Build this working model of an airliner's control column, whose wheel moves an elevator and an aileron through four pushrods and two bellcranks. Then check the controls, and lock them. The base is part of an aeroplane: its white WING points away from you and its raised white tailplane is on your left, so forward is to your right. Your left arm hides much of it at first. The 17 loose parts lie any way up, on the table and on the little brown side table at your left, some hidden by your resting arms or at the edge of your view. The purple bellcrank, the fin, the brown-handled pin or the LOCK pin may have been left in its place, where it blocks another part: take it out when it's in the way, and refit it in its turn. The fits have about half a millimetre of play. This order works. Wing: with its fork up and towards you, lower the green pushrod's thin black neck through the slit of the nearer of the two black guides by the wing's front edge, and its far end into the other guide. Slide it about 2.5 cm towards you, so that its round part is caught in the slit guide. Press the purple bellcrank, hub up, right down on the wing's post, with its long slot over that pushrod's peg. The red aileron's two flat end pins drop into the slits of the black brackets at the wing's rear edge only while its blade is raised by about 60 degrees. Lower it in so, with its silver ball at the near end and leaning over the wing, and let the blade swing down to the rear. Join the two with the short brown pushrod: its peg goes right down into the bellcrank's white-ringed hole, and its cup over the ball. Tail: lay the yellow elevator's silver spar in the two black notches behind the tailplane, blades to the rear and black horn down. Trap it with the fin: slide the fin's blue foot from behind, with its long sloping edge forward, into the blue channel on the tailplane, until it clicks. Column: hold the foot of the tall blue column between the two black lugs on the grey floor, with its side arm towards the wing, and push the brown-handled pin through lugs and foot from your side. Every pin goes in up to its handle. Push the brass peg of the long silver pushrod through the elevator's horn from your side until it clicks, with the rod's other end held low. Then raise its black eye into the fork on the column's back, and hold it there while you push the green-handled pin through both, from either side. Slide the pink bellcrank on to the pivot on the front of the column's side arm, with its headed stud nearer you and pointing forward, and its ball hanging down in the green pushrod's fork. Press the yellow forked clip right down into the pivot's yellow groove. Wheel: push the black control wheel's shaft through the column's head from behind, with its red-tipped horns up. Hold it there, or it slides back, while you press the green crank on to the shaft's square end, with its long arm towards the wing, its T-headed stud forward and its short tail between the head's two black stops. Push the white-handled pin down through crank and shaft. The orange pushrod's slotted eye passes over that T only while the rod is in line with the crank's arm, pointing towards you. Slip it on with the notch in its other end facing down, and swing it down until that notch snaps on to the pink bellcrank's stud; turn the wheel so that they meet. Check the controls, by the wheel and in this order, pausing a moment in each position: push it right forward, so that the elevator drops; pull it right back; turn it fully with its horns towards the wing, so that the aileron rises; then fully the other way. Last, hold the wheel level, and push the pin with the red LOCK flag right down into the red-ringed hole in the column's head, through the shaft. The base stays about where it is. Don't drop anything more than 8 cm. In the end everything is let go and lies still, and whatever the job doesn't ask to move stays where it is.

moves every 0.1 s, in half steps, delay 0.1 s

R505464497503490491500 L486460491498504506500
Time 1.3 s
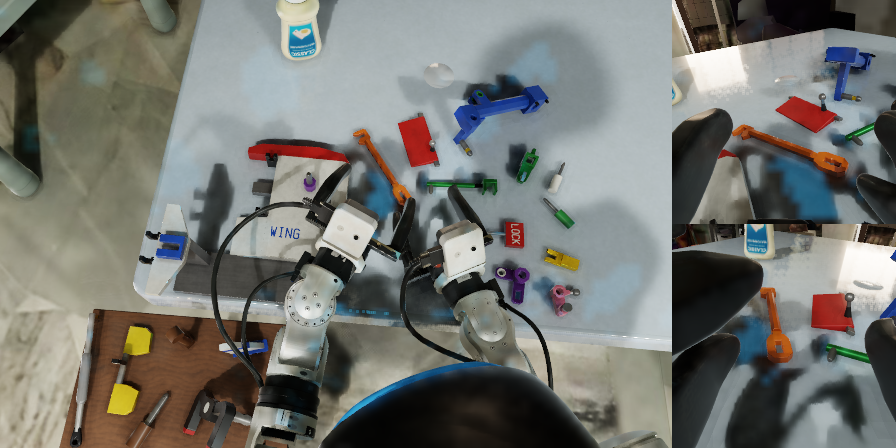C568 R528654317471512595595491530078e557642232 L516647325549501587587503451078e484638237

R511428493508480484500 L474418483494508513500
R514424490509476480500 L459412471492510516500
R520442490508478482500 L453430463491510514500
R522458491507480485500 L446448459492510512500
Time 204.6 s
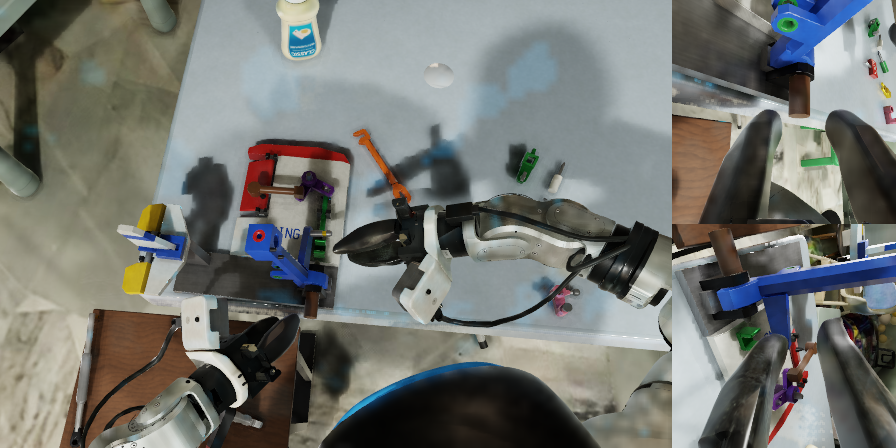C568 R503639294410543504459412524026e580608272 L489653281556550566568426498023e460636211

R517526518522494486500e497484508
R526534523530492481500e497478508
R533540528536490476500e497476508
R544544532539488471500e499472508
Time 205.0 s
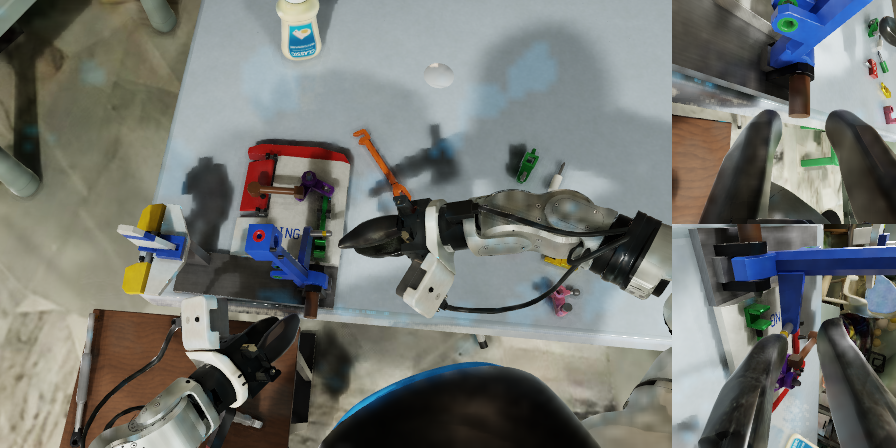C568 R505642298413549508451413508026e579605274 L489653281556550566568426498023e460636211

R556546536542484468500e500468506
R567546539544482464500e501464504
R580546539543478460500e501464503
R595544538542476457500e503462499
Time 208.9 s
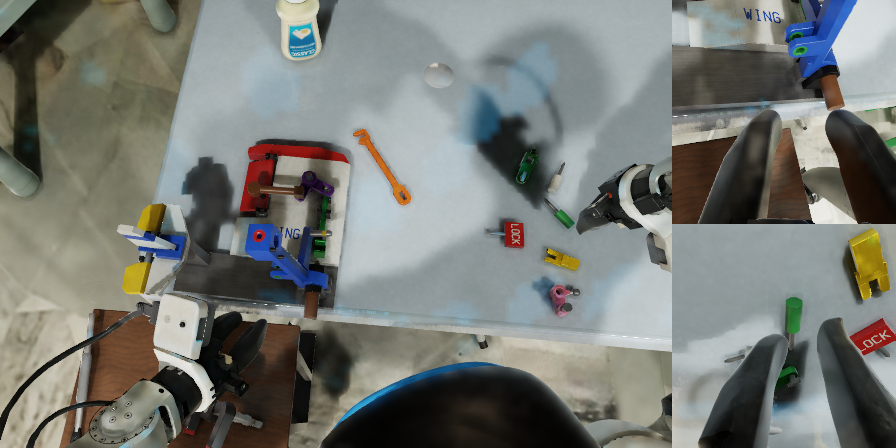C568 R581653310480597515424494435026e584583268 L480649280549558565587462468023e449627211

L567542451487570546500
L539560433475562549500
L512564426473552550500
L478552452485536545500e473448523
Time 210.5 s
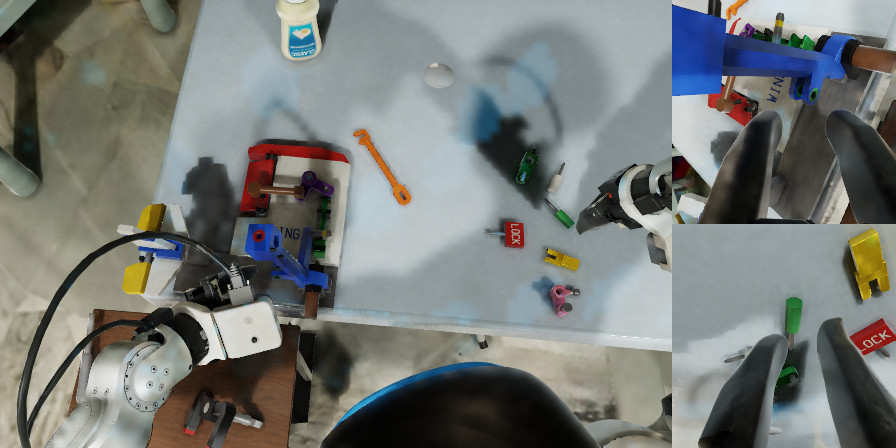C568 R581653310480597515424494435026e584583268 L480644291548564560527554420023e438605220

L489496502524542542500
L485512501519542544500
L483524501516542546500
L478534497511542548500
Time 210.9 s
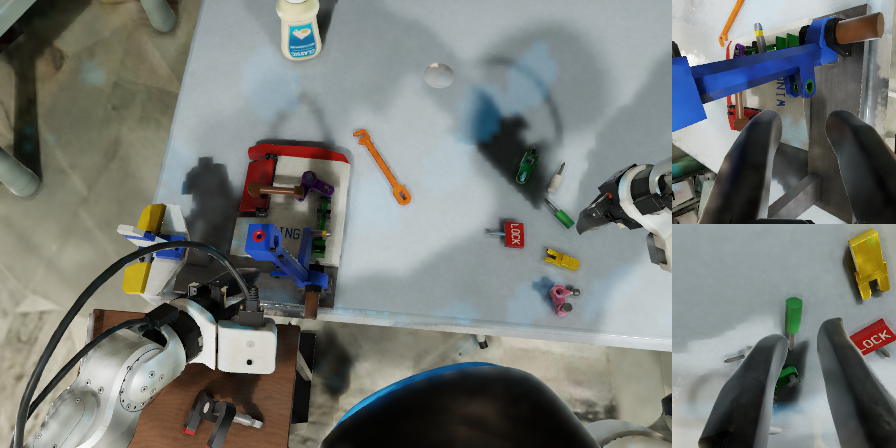C568 R581653310480597515424494435026e584583268 L479645290547570554487566426023e438604221

L475540492509544549500
L468544489506544551500
L463546485502542549500
L456542485500540549500
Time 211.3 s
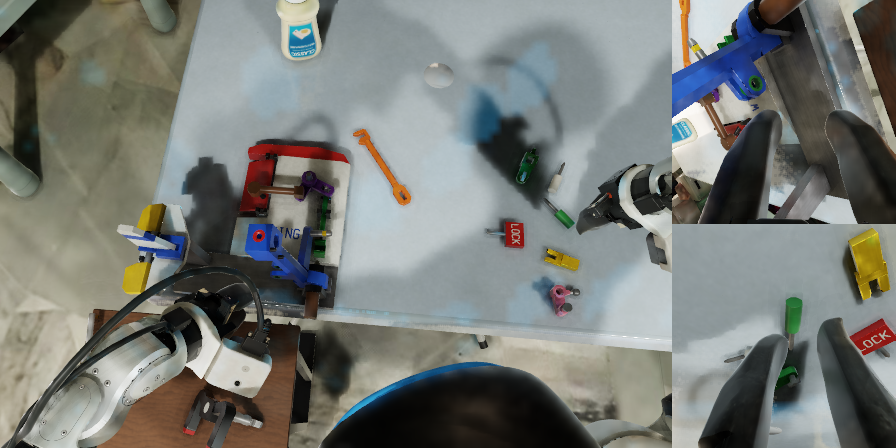C568 R581653310480597515424494435026e584583268 L475653287540580545454560434023e438604223

L453540484499536548500
L446536484495534547500
L442534485495534547500
L434530484493532546500
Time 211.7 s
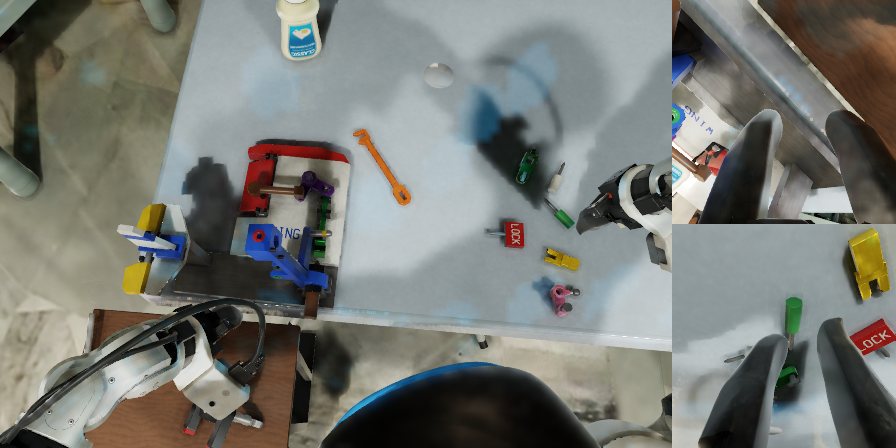C568 R581653310480597515424494435026e584583268 L468661282526591533426541447023e438603225

L428528482490530547500
L424522483490528547500
L419516483488528547500
L413510483488528549500
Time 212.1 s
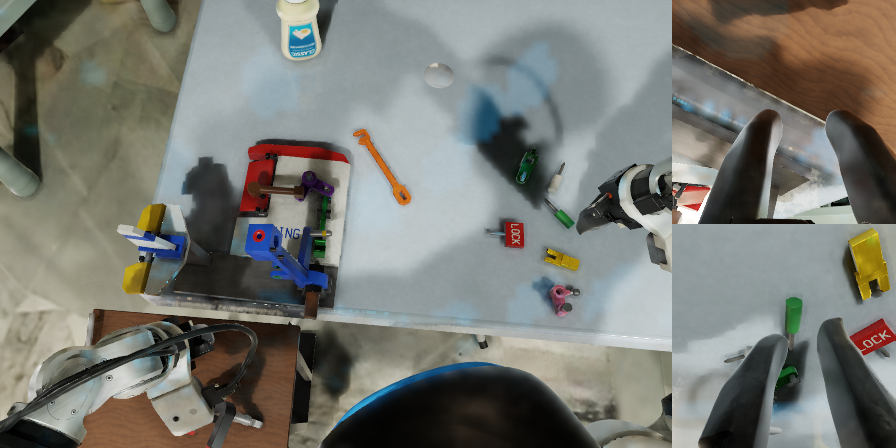C568 R581653310480597515424494435026e584583268 L456667276507597523409515461023e438602227

L406506485488526549500
L400498483485524552500
L394490483484524554500
L399482487485520550500
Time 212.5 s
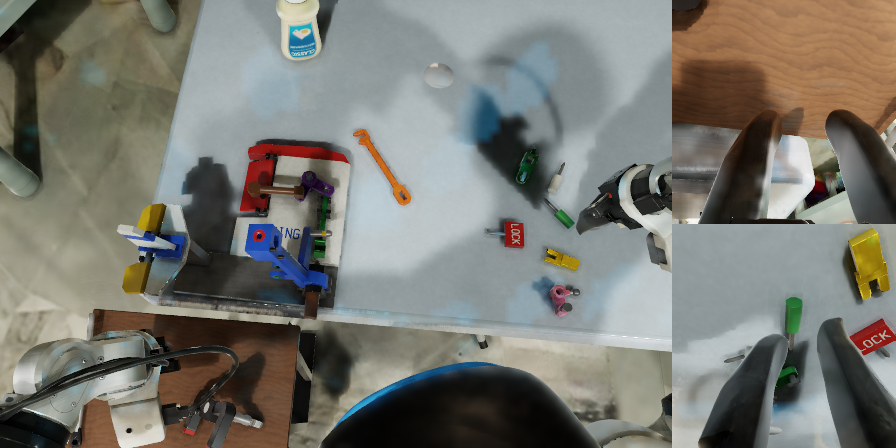C568 R581653310480597515424494435026e584583268 L441669272483597514404486478023e438601228

L405478487487518546500
L426478494490512535500
L444480498494508525500
L465484503499502515500
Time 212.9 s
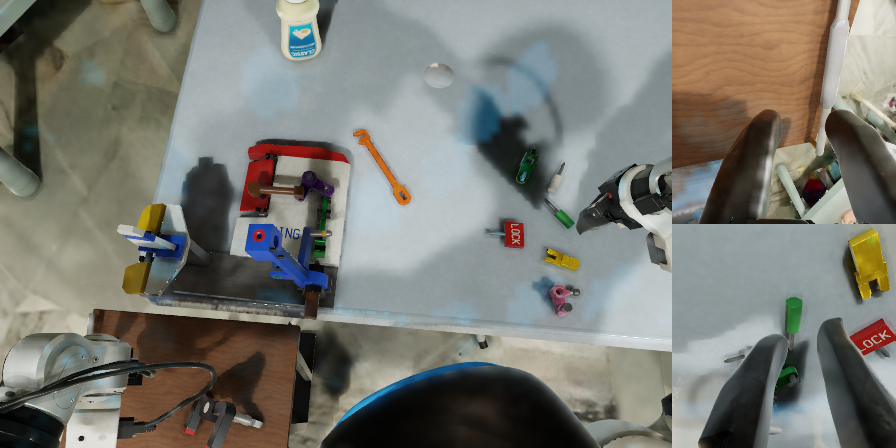C568 R581653310480597515424494435026e584583268 L427667269462592509407463491023e438599229

L479488506501500509500
L487490508504498506500
L487490508504498506500
L488490511505498504500
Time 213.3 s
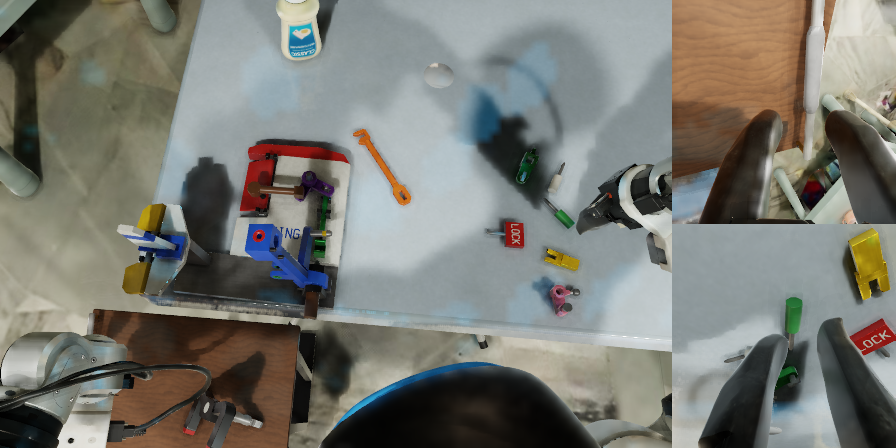C568 R581653310480597515424494435026e584583268 L425666268459591507409460493023e438599229

L489490509505498504500
L490492509
L496494507
L496496505
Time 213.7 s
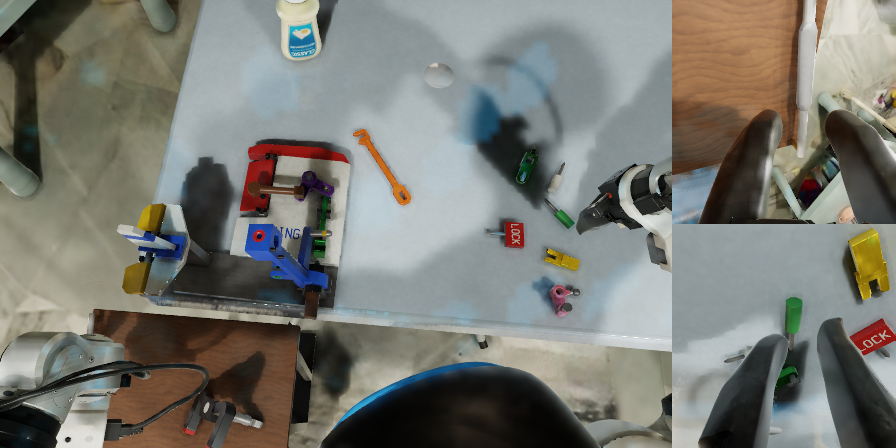C568 R581653310480597515424494435026e584583268 L424665268458590508409459492023e438599229

L499496504
hold
hold
hold
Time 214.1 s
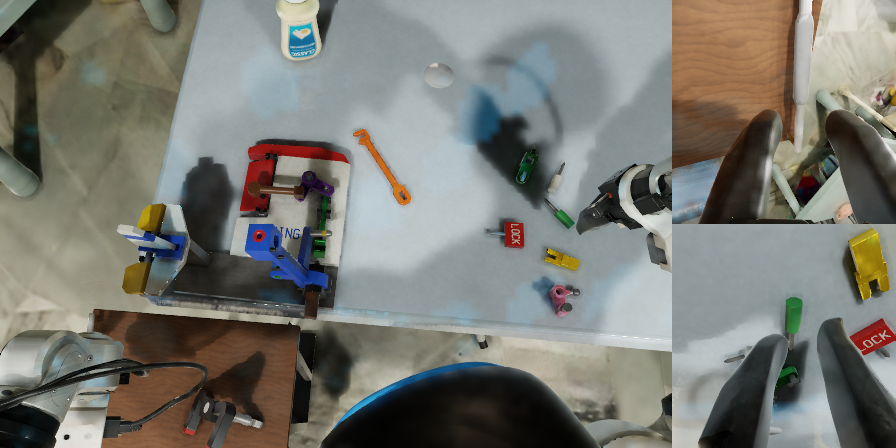C568 R581653310480597515424494435026e584583268 L424665269458590509409458492023e438599229

hold
L498506499
L496512501
L494514500
L494520498
L495522496
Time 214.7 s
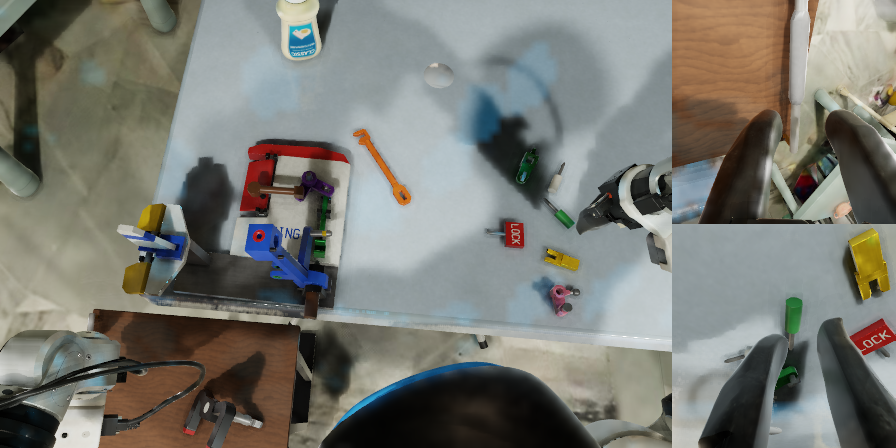C568 R581653310480597515424494435026e584583268 L422666270457590510410458491023e438599230

L495522496496500499500
L495520496
L495520496
L495520496
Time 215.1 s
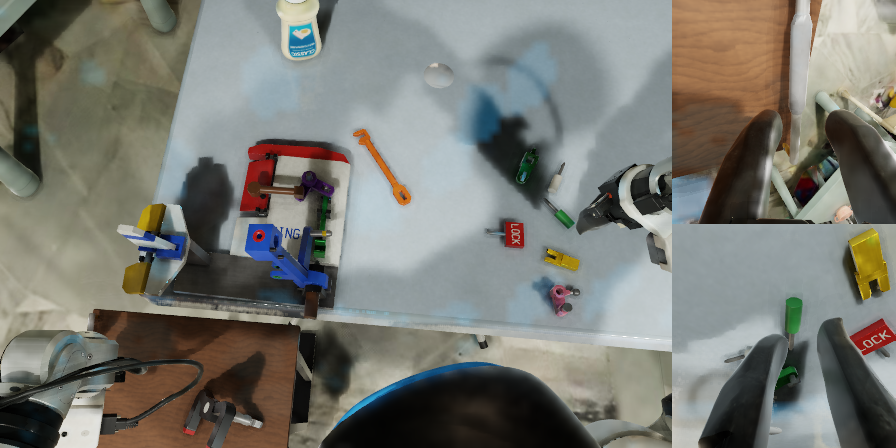C568 R581653310480597515424494435026e584583268 L421668270458590509410458491023e438600230

L495522496
L494522498
L494520498
L495520496
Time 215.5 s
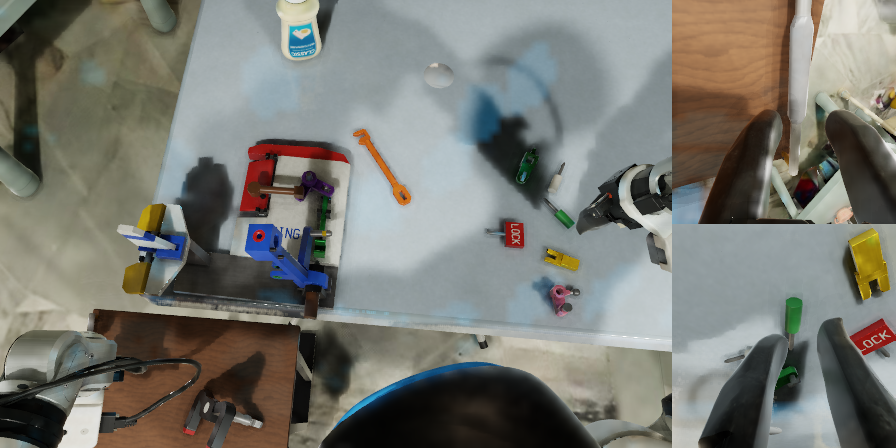C568 R581653310480597515424494435026e584583268 L420671270458590509409459490023e439602231

L495522496
L497520497
L497516497
L499512496
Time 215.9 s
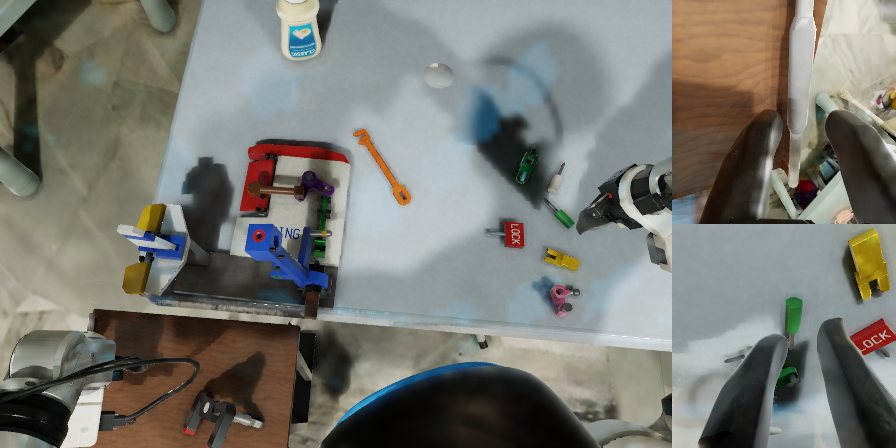C568 R581653310480597515424494435026e584583268 L418673271458590509410459490023e439603232

L502510494
L504508493
L504508493
L504508495
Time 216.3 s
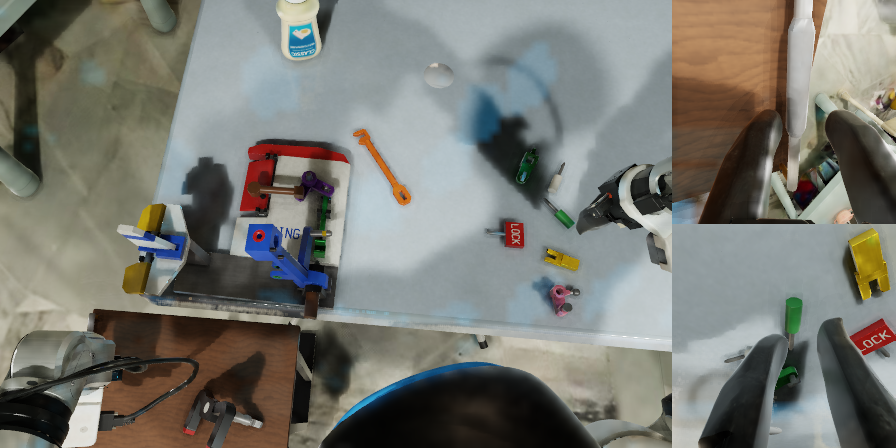C568 R581653310480597515424494435026e584583268 L418674270458590509410458490023e439603232

L503506497
L501504498
hold
L500500500499500502476
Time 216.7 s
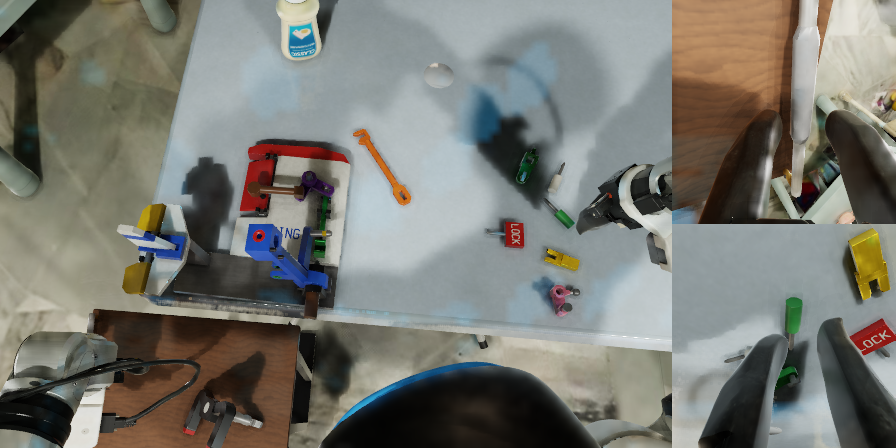C568 R581653310480597515424494435026e584583268 L419674270458590508409458491023e439603232

L500500500499500502476
L500500500500500500489
L503500499501498498489
L503500499501498498489
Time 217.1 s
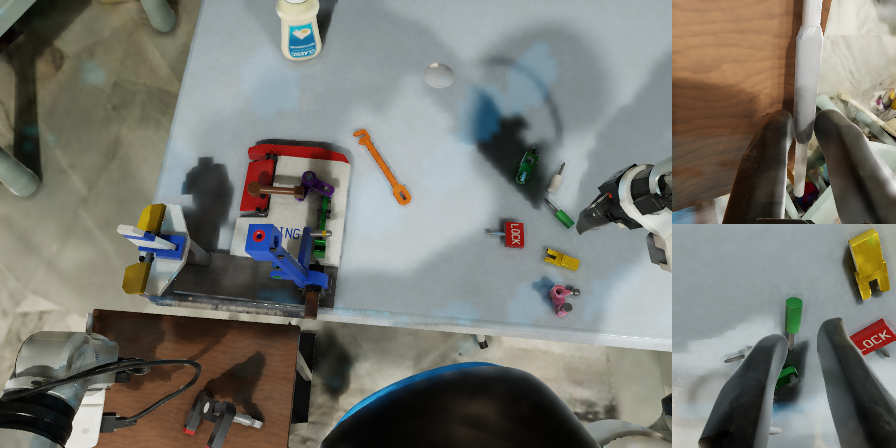C568 R581653310480597515424494435026e584583268 L418674270457590508410458491011e439603232

L500488500
L498476499
L497464501
L499460504
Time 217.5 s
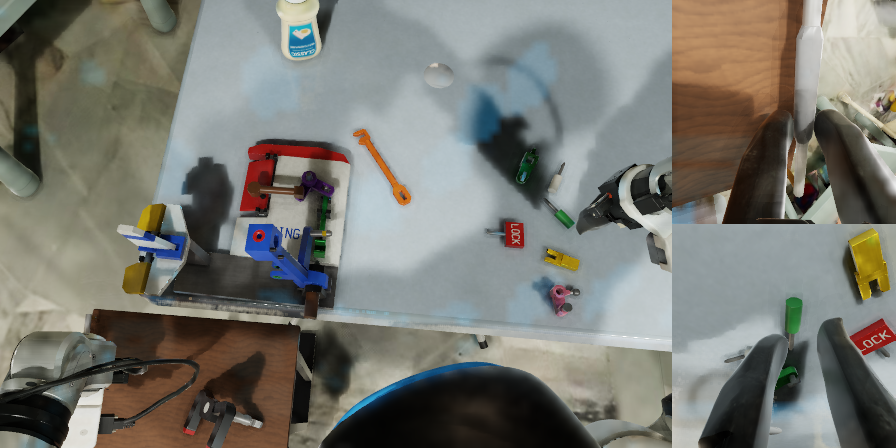C568 R581653310480597515424494435026e584583268 L418672269457590508410458491011e439603232

L501474504
L501486503
L501494504
L501494504
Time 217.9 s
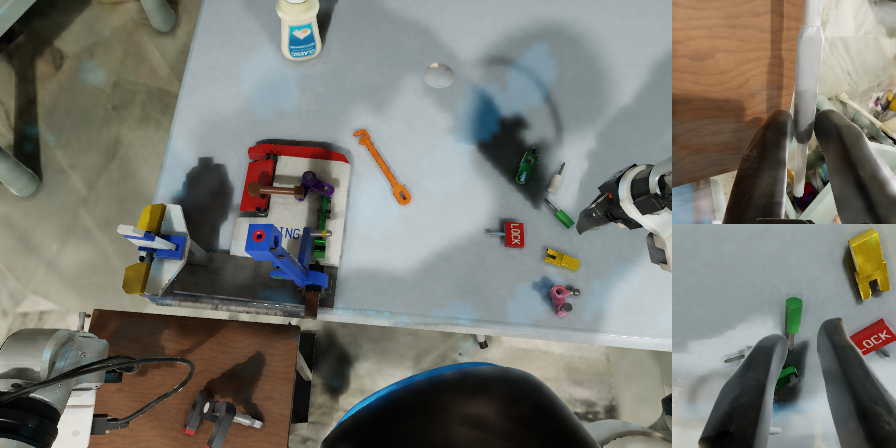C568 R581653310480597515424494435026e584583268 L418669269458590507410458491011e439600231

L498494506
L500494506
L499494504
hold
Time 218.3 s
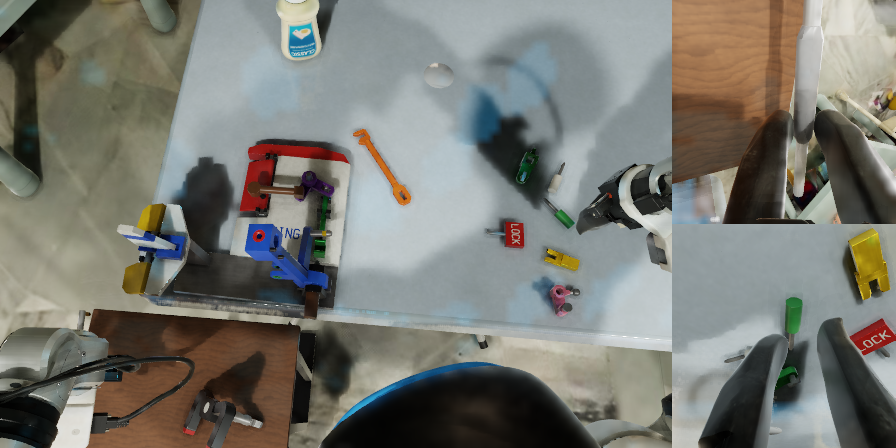C568 R581653310480597515424494435026e584583268 L418669270457590508410458491011e439600231

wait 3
R497506501
R497512501
R499514504501502498500
R498512506
